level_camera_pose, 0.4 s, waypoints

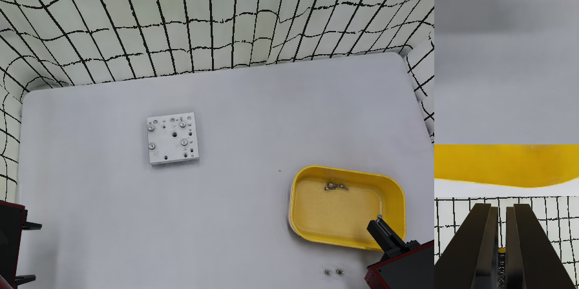R 321 586 22, -30 51 80, -95 -7 -31, 3. L -322 589 -19, 0 100 0, -5 0 100, 78. Camera 720, 3 95 30, 100 -3 0
R580646256470551580405493469003 L420647245500600500495500600078

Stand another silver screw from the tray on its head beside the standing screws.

R578646247484535592430562465000
